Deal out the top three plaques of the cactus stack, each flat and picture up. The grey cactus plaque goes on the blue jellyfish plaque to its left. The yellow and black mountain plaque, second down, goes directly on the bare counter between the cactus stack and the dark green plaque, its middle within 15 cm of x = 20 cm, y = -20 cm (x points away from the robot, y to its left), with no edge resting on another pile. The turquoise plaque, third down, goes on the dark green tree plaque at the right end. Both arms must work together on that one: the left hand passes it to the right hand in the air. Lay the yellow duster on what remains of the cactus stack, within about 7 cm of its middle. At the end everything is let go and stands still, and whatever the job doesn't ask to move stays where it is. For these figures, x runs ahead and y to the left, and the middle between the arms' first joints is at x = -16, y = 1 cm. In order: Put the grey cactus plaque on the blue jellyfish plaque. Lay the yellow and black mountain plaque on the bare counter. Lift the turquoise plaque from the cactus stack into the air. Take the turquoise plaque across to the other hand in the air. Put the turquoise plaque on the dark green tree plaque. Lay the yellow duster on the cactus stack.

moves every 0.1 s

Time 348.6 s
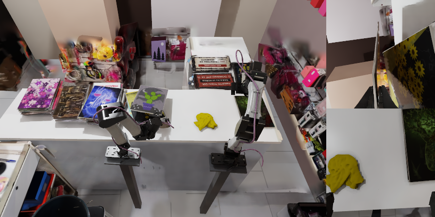C550 R610719464502588548600502493090 L491763462517520596491598481003

L505493502501501495497
L503496501501501497497
L502498500
L501498501
L500500500
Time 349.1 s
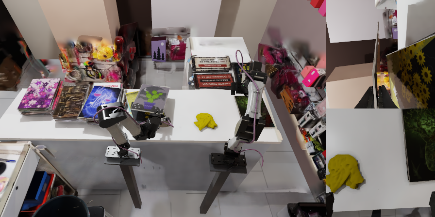C550 R610719464502588548600502493090 L492761463519518597496598483003

hold
hold
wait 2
L500502500497499501540
L500503500495499501540
L500504501490499502540
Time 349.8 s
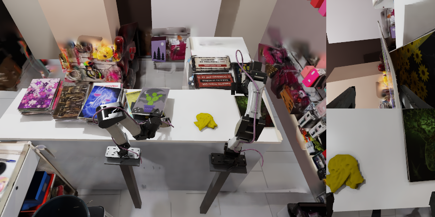C550 R610719464502588548600502493090 L492761462519520596494598481041

L501504501486500502540
L501507501480500503540
L500515499475501506521
L498521497471501508505
L496524494469501509500
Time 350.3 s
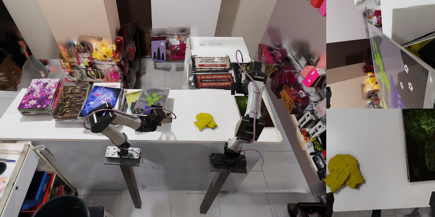C550 R610719464502588548600502493090 L494760465517540590493592461089

L494524491469501509500
L494522489469501508500
L493516483473501507500
L492510478476501506500
L494498479483497505500
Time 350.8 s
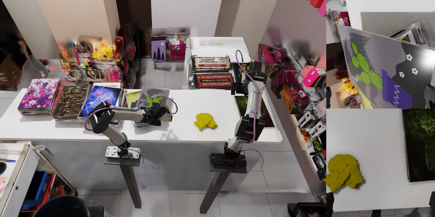C550 R610719464502588548600502493090 L493763463515563576488578438089

L497487484488493504500
L507482502495484503500
L514484517499477504500
L520495537503467506500
L523500549506461506500
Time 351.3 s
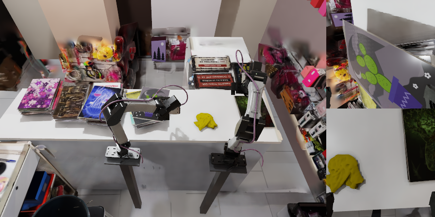C550 R610719464502588548600502493090 L504757471497567574501574433089

L523502552508460505500
L517501551509460504500
L507497542509464505500
L502495535508468506500
L493502524506473509500
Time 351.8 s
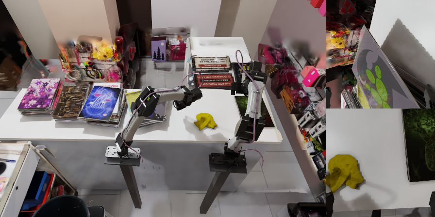C550 R610719464502588548600502493090 L521759493467561572531579447089

L487510517505477511500
L476526510504481513500
L470537507504483514500
L462542507504487514500
L460541510505490512500
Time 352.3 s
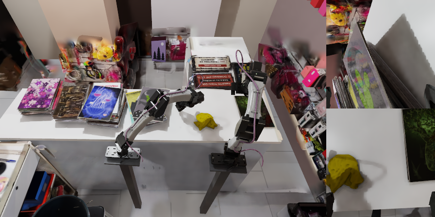C550 R610719464502588548600502493090 L518772499450555566536583458089

L459529513504493510500
L463520516504496507500
L471508515504498505500
L477499512503500505500
L488487508503501503500
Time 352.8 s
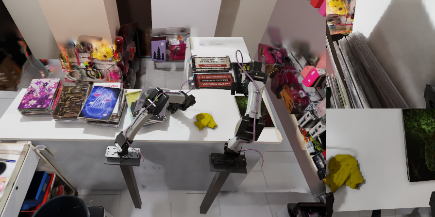C550 R610719464502588548600502493090 L504785505442550564533587462089

L494483504502501502500
L495483500501501503500
L494484498500500504500
L492484497500500505500
L492484496500500505500
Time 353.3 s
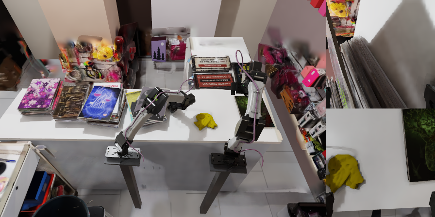C550 R610719464502588548600502493090 L505784506443550565534587463089

L492485496500500505500
L493489497500500504500
L495496497499500504500
L496501497499500503500
L498503498
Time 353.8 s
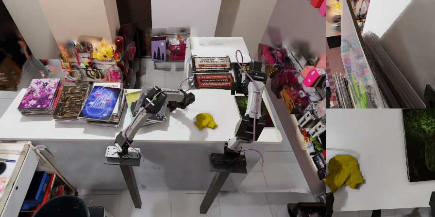C550 R610719464502588548600502493090 L503780506441548566531588464089

L499504499
L501503500
L501503500
L501503500
L501503500
L501503500
L501502500
L501502500
L501502500
L501502500
L501502500
L501502500502500502460
L501501500505500505460
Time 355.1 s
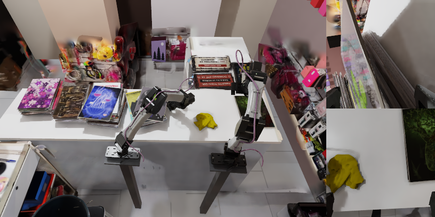C550 R610719464502588548600502493090 L503780506441547566531588465060

L501500500507500507460
L500501501508500509460
L501500500506500507460
L502499499504500506478
L502514495495499499491
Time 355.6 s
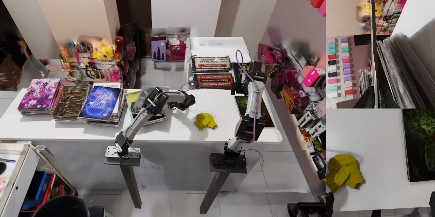C550 R610719464502588548600502493090 L502772508437525573516597481005

L502524492491499496495
L503515492492500495500
L503503492493502496500
L504487493495506497500
L504470494498508497497
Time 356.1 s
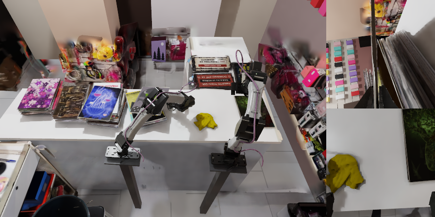C550 R610719464502588548600502493090 L501771506438523575511597480004

L506460498500510497497
L510458502502512497497
L511460503504514500497
L512462505505514502497
R493507502499495499500 L504462508506512501497
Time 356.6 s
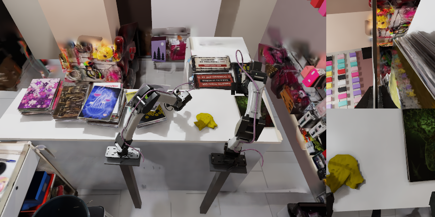C550 R610719464502588548600502493090 L499762505447523582509597478003

R485514503498491498500 L497461511507510499497
R473527506496483497500 L477462514507505497497
R463534508495476495500 L460463518507501495497
R457539510496471494500 L440466522507496494497
R454542512496469493500 L430469522507494493497
